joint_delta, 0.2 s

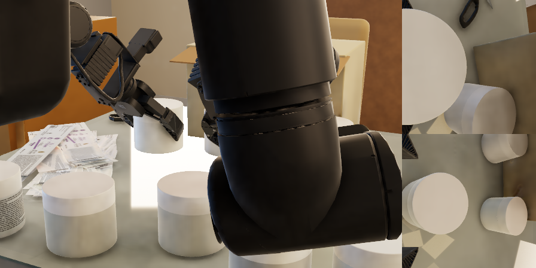R joints 1 -13 17 -128 -56 65 -57, 440 -112 102, 69 2 -72, 3 -100 0, 108. L joints -26 19 -21 -88 35 59 14, 608 179 48, 67 -13 -73, -20 -98 -1, 99. Camera -359 -398 397, 85 43 -30, 45 -89 0

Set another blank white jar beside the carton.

R505499507499502490493501 L495497506509500489507460
